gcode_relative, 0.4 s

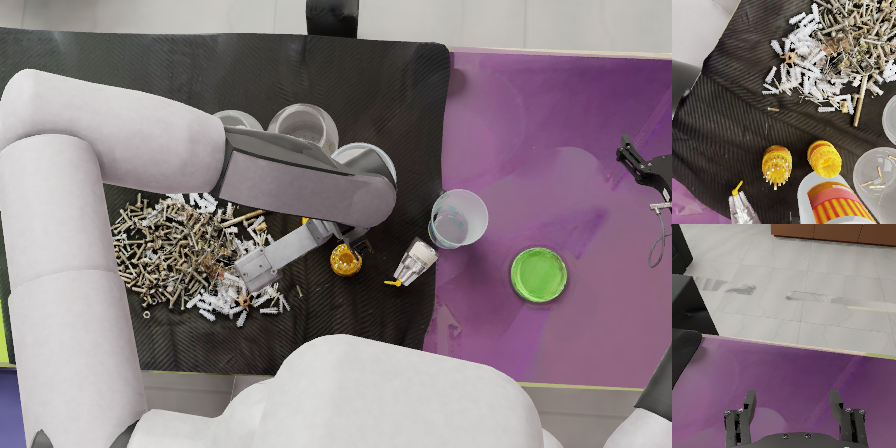R 474 -316 217, 80 23 -56, 27 -96 0, 70. L 283 71 156, -1 0 -100, 75 67 0, 1. Camera 108 55 1270, 17 3 -99, 18 -98 0

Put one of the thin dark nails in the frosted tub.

T2 G91 G1 X50.0 Y-2.1 Z39.7 A0.0 B0.4 C-4.1 S0.0
